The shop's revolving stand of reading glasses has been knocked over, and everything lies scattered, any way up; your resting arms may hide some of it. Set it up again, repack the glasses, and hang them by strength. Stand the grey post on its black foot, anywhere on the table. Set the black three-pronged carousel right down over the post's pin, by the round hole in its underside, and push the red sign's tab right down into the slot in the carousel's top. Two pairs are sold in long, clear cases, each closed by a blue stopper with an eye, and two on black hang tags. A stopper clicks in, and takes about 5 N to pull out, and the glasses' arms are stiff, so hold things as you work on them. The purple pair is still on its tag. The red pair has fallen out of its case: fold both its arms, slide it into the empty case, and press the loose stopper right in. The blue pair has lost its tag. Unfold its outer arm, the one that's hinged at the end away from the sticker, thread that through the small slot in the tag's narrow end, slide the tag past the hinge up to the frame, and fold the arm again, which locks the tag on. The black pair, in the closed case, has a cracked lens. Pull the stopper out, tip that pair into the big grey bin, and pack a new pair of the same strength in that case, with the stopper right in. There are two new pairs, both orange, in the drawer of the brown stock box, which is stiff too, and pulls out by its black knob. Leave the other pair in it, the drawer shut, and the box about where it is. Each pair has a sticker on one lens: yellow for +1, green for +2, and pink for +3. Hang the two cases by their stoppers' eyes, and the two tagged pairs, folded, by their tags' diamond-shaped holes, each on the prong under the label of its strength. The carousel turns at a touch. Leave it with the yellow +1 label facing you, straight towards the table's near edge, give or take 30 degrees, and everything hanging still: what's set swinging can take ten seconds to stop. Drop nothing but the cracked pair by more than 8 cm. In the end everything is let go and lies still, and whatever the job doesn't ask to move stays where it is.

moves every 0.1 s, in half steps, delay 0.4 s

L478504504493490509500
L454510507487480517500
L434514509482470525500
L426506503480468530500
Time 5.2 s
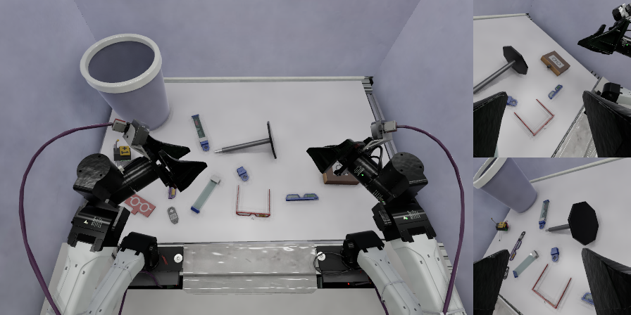C561 R553643342447510584574553540086 L476630328577500564557456431086

L428508497478468532500
L428518497476468534500
L424524497472468534500
L422526498473466536500
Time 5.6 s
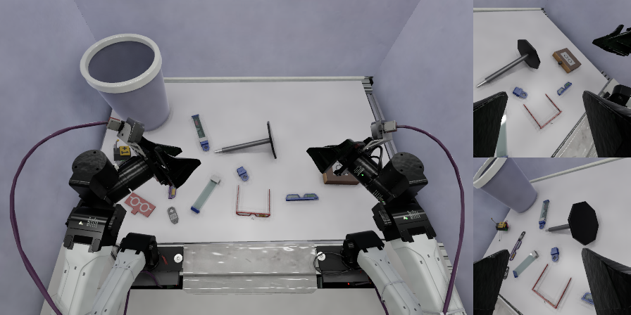C561 R553643342447510584574553540086 L468631330568510572569456442086

L420522498473466536500
L421520496475466536500
L419518494477466536500
L415516494477464536500
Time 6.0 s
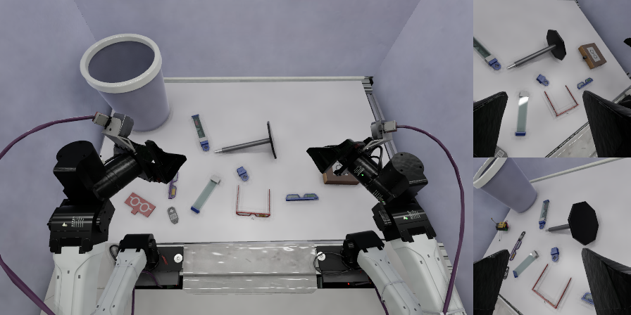C561 R553643342447510584574553540086 L459633331554526580581460457086

L415514494477464538500
L415510496477464538500
L437504494484474529500
L439500492486476527500
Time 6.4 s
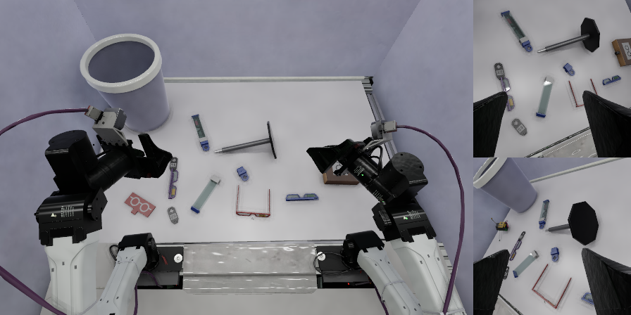C561 R553643342447510584574553540086 L448636333535543583592469477086

L443496492490478525500
L443492492490478525500
L457486493495482518500
L463486493495484516500
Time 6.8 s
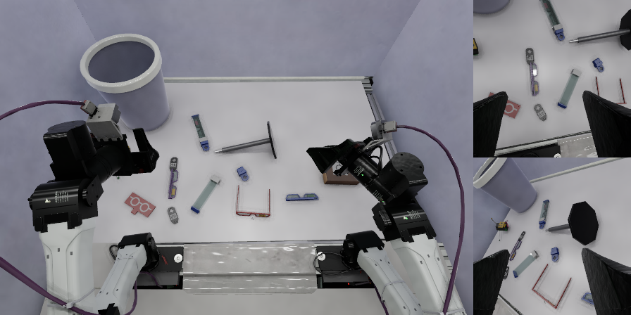C561 R553643342447510584574553540086 L438640334516557580598480495086

L468486494497486514500
L468484494497488514500
L470484496497488514500
L470484496497488514500
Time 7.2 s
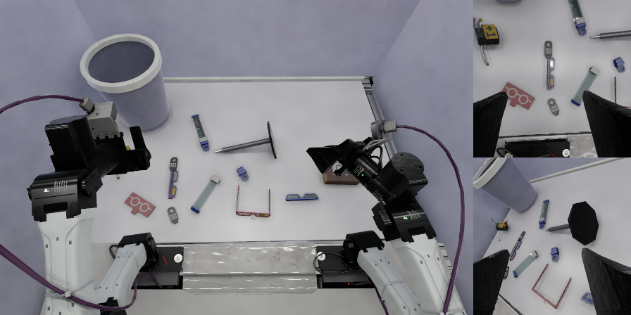C561 R553643342447510584574553540086 L431643334503564577599489505086

L470482496497488514500
L473482494499490514500
L479480493501494510500
L487480493503496508500
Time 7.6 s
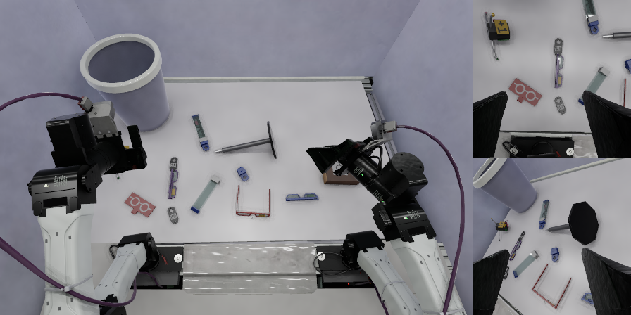C561 R553643342447510584574553540086 L428643335496567574599494511086

L492478495502498506500
L492478495502498506500
L494478494504498506500
L494480494504500506500
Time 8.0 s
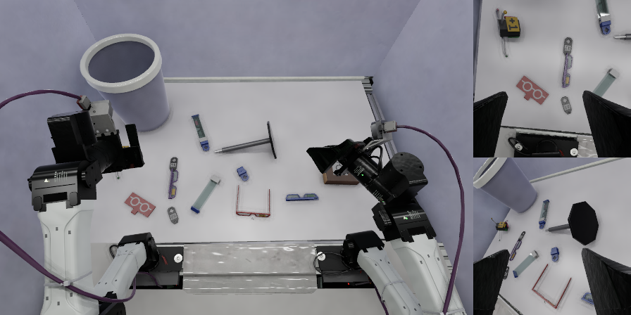C561 R553643342447510584574553540086 L426644335491568573599498515086

L496482494
L498488496
L500492496
L500496496
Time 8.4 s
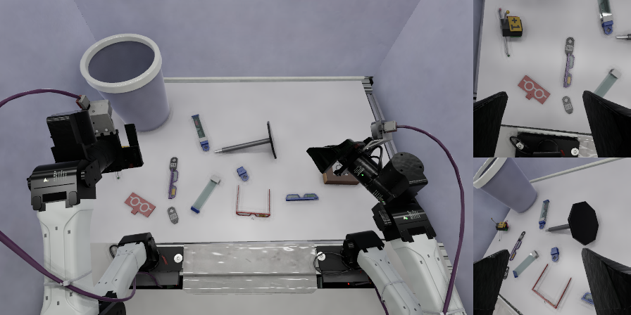C561 R553643342447510584574553540086 L425643334490568573599499515086

hold
hold
hold
hold
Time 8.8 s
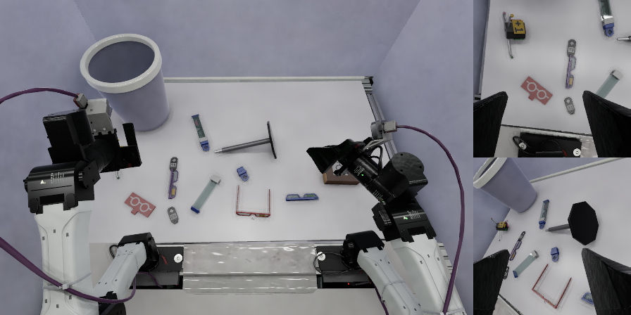C561 R553643342447510584574553540086 L424641334488567574599500515086

hold
R490508507499494484480 L507518483493510509486
R481516513500488470480 L513536463485522519486
R471524520499482456473 L513554455480530530489
R472512522504480448487 L511572453473536536500
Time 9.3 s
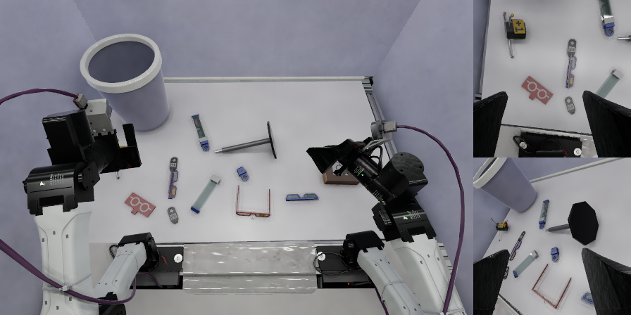C561 R553643342447510584574553540086 L424641334488567574599501515086

R476498524512480445491 L496584474467536539500
R480492524516478443500 L484586497465534541500
R480496524516478443500 L475584516467536542500
R480500526514478443500 L472584530467538542500
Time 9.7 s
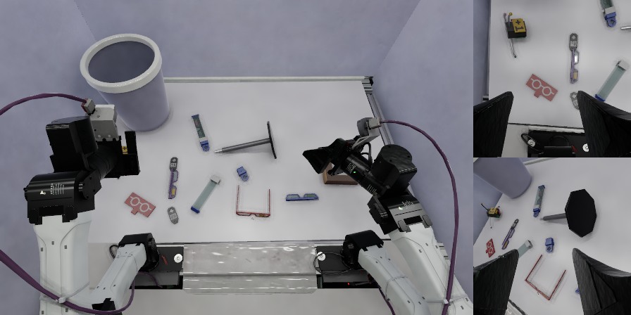C561 R549651344442524578578545544055 L427643329490567573599511503073

R480502526512480443500 L473578540471540542500
R482502525512480443500 L471572546477542542500
R484502525512480443500 L471570546477542542500
R484498525514478443500 L471568544479542540500
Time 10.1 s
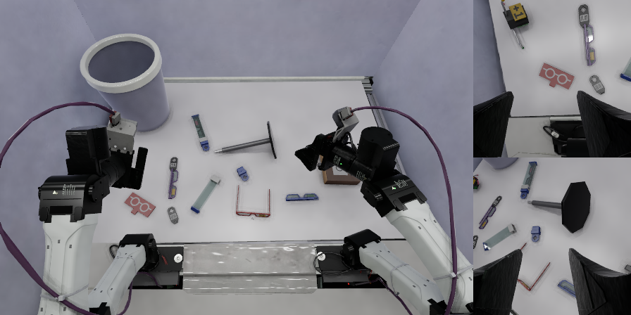C561 R544654347441538571580524554055 L424654328488576564595528484073

R484498527514478443500 L471566546479542540500
R484500527512478443500 L469572546479542540500
R484502527510478443500 L469572544477542542500
R486502527510478443500 L469572542477540542500
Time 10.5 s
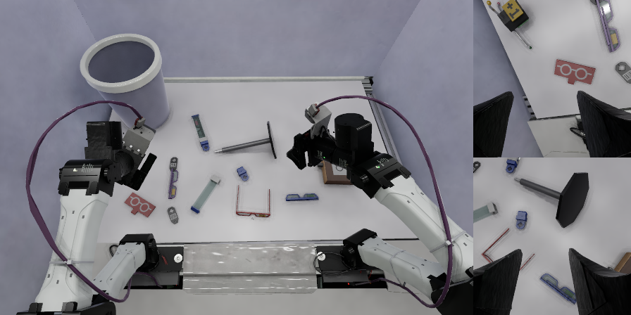C561 R540659349444552564578506563055 L421662333486581556585540464073

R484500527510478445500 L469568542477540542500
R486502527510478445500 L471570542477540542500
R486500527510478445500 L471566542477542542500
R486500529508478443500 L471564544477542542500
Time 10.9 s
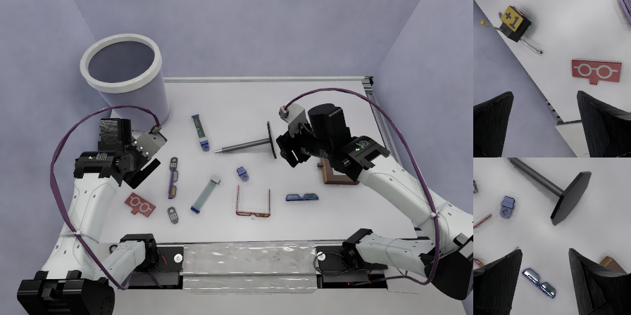C561 R535662353452566558568486572055 L417671339481584550567548444073

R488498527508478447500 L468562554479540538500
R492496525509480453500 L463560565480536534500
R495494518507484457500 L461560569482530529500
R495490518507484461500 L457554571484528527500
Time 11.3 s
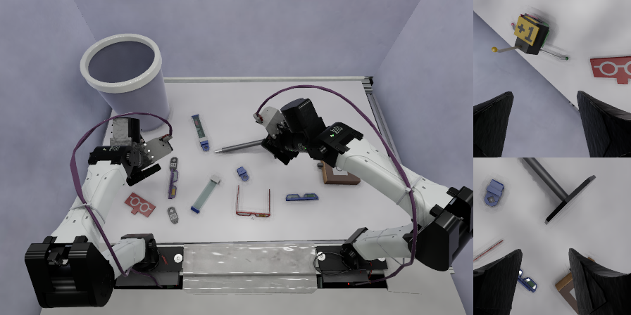C561 R530667356465578553551468580055 L413680346473586544543551426073

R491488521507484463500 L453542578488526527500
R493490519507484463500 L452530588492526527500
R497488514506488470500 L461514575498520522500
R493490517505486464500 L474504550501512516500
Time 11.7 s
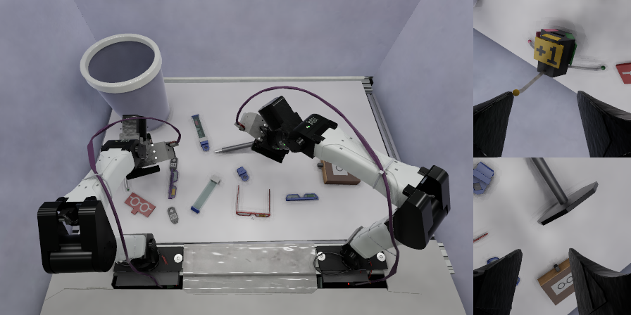C561 R527670359477583550535459584055 L408690355469587539523547415073

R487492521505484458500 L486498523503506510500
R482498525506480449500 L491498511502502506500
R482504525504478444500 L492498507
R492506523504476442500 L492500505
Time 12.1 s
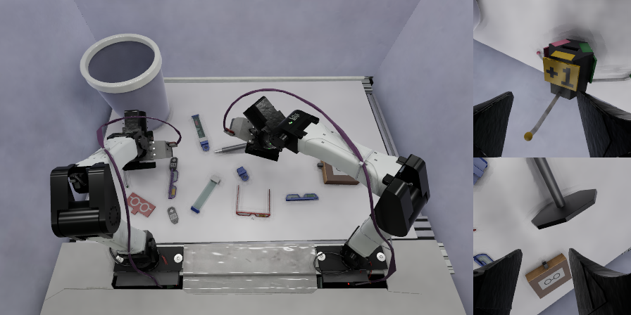C561 R525672361485586549524455586055 L403694365465586538510544411073

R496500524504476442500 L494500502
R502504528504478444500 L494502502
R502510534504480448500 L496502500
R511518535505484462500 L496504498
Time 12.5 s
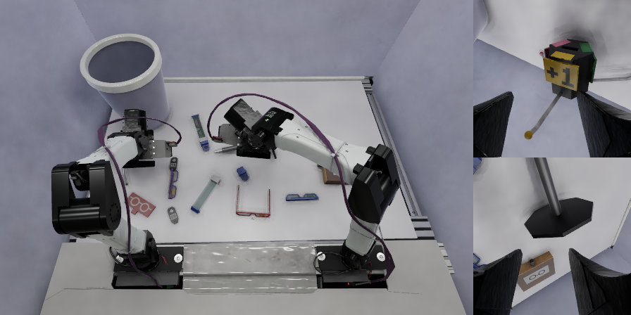C561 R519676365501588548503452588055 L403694366464584540507545411073

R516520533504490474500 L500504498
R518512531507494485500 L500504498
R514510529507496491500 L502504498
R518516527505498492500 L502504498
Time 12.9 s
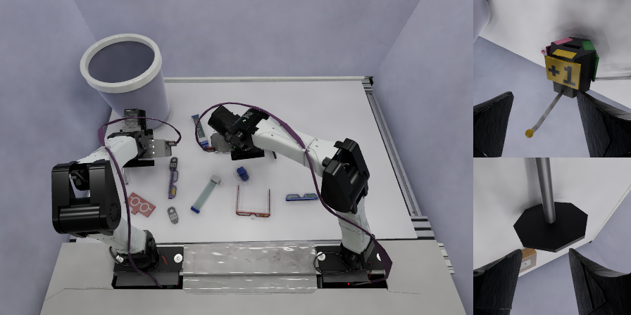C561 R518682369516586548484454587055 L402694367462583540507546411073

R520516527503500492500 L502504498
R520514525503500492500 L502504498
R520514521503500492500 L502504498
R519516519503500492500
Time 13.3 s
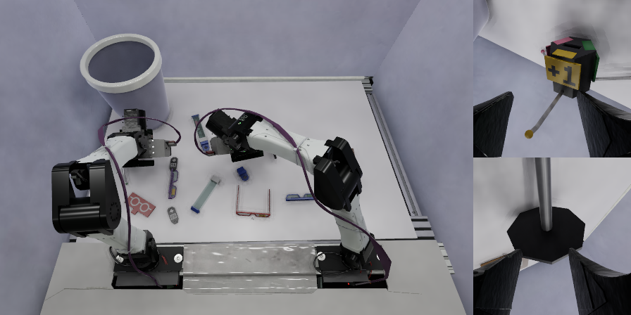C561 R517685371516585550479453586055 L402694367462583540507546411073

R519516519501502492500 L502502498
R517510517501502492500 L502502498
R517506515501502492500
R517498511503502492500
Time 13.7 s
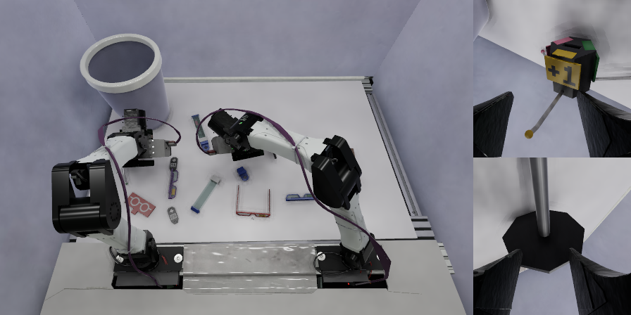C561 R518687373516585551479453586055 L402694367462583540507546411073

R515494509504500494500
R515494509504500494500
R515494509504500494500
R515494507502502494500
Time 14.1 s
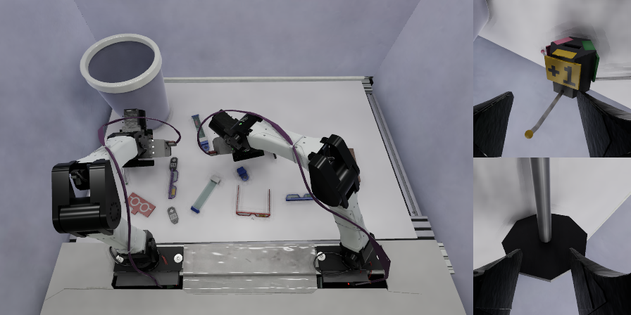C561 R518690374517585550479454586055 L402694367462583540507546411073

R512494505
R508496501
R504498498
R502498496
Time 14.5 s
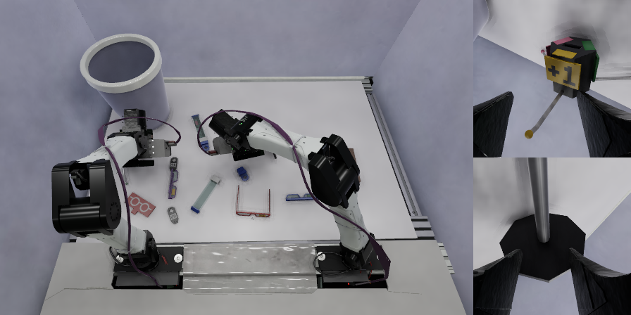C561 R519689375518584551478453585055 L402694367462583540507546411073

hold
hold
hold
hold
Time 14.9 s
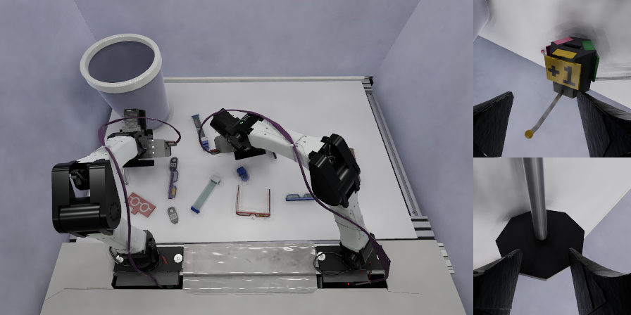C561 R520689376519584551478453585055 L402694367462583540507546411073

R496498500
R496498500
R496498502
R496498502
